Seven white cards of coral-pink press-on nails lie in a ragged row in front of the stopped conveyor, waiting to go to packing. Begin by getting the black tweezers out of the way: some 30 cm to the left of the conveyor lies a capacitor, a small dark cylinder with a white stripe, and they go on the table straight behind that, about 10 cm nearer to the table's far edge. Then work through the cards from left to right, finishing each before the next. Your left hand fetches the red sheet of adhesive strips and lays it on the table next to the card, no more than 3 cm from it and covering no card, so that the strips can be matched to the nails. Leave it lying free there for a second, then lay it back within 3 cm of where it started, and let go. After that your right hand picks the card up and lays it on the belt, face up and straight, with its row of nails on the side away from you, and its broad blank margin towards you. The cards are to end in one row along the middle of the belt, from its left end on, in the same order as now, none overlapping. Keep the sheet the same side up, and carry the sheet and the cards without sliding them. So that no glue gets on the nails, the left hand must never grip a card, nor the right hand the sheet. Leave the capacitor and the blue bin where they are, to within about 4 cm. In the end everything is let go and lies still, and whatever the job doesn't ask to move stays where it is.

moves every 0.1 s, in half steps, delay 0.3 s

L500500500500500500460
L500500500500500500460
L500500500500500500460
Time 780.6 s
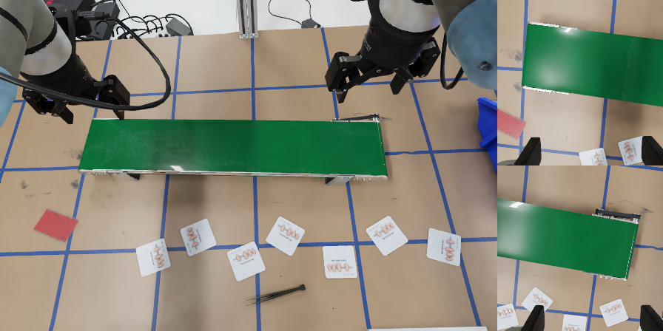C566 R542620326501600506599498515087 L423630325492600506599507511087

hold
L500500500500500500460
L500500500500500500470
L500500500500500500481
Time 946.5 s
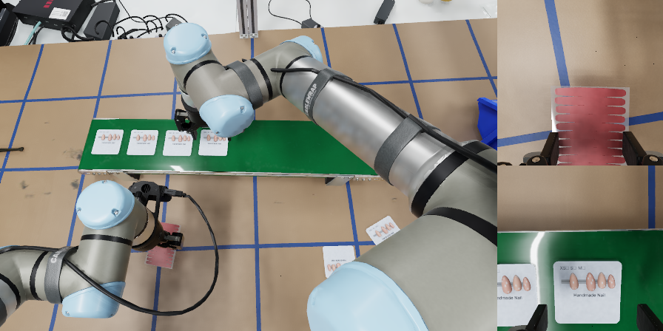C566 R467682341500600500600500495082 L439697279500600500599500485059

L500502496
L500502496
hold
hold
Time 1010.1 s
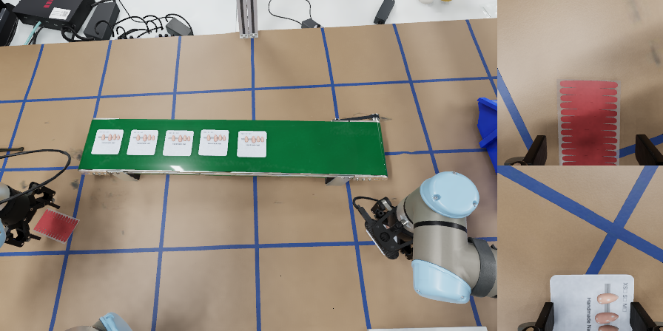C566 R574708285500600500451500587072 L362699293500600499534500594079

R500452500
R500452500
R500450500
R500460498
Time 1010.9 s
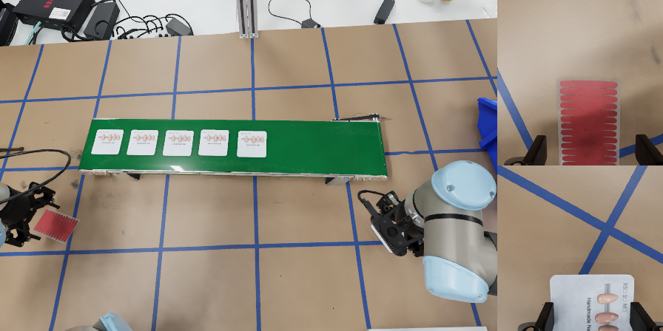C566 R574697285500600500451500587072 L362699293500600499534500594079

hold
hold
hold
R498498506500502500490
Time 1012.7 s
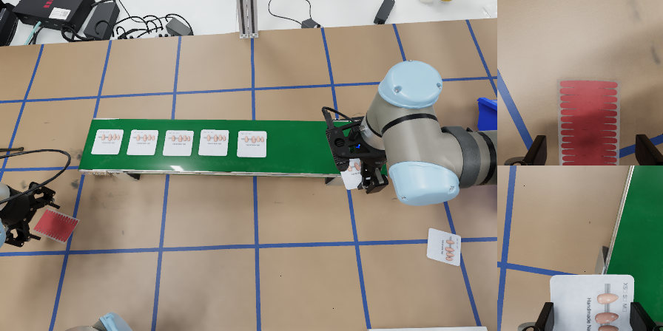C566 R550676317500600500484500599072 L362699293500600499534500594079

R406466542500522500490
R438480524500514500490
R464490514500508500490
R480496506
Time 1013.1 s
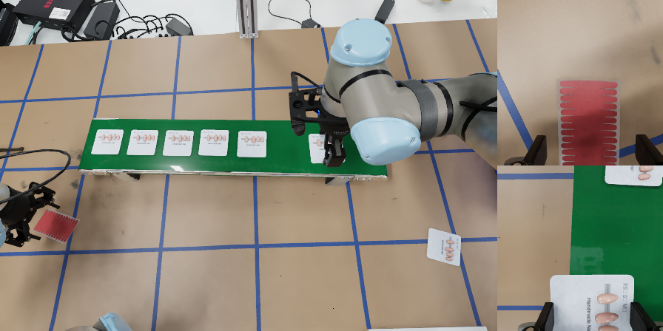C566 R533669327500600500499500600072 L362699293500600499534500594079

R490500502
R494500500
hold
hold
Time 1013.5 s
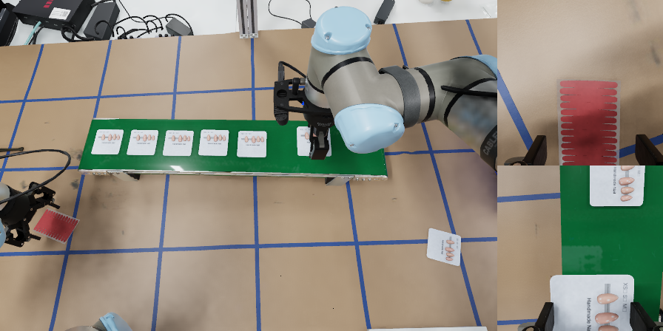C566 R527667330500600500504500600072 L362699293500600499534500594079

R486528514
R458588544
R430648570
R424666574
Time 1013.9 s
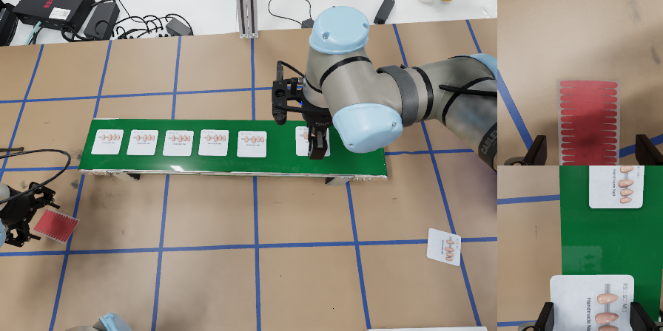C566 R526667330500600500504500600072 L362699293500600499534500594079

R438636556
R460592536
R478552518
R490524510
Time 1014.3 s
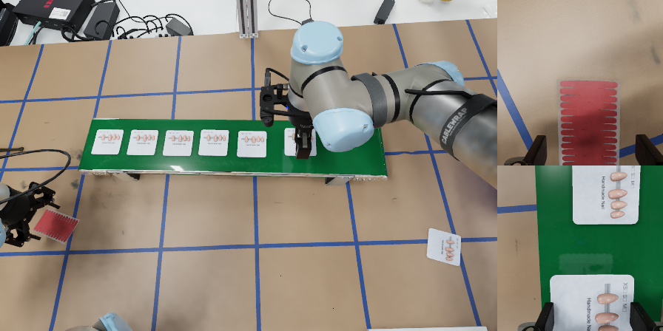C566 R519683337500600500504500600072 L362699293500600499534500594079

R496510504
R498504502
hold
hold
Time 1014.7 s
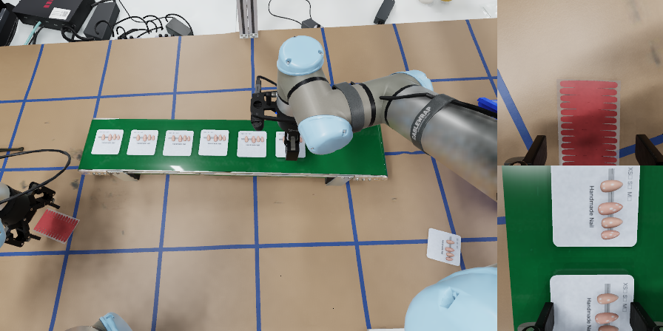C566 R516689340500600500504500600072 L362699293500600499534500594079

R502496500
R502496498
R502496498
R502496498
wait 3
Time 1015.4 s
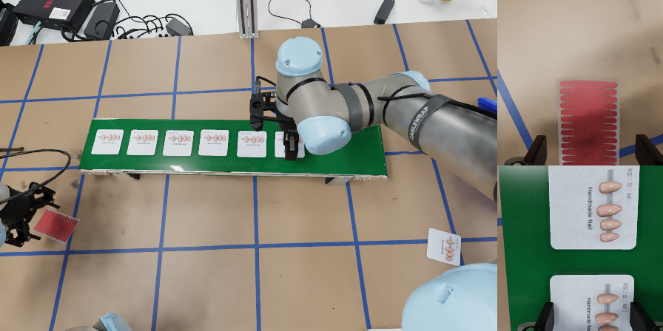C566 R515689340500600500504500600072 L362699293500600499534500594079

hold
R500500500500500500514
R500500502500500500511
R500488502500500500511
R500476502500500500511
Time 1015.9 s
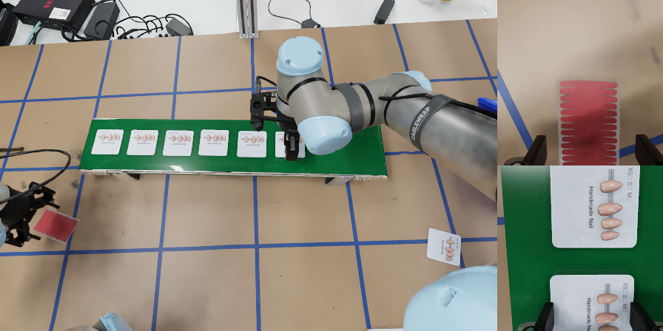C566 R516689340500600500504500600072 L362699293500600499534500594079

R500464502500500500506
R500456502
R498452502
R498462502
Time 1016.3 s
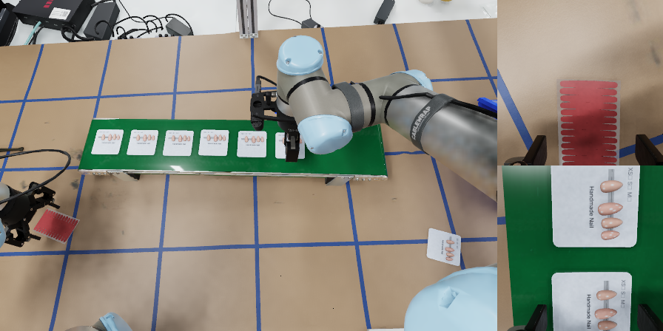C566 R516688339500600500504500600083 L362699293500600499534500594079

R498472502
R498484502
R498490500
R500496500
